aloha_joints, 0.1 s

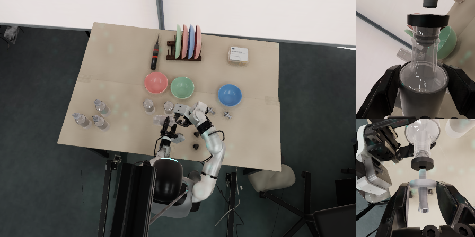R joints -114 -33 85 35 41 56 79, 318 -28 162, -15 32 -94, 95 -20 -22, 32. L joints -21 16 -46 -20 44 49 21, 333 45 115, 100 -8 4, -1 -53 -85, 53. Camera -32 -43 1367, 29 4 -96, 15 -99 0
[-0.366, 0.286, -0.805, -0.350, 0.768, 0.851, 0.360, 0.65, -1.997, -0.579, 1.487, 0.614, 0.720, 0.971, 1.381, 0.40]

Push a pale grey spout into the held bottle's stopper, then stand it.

[-0.366, 0.286, -0.805, -0.350, 0.768, 0.851, 0.360, 0.51, -1.993, -0.560, 1.481, 0.627, 0.722, 0.977, 1.370, 0.25]
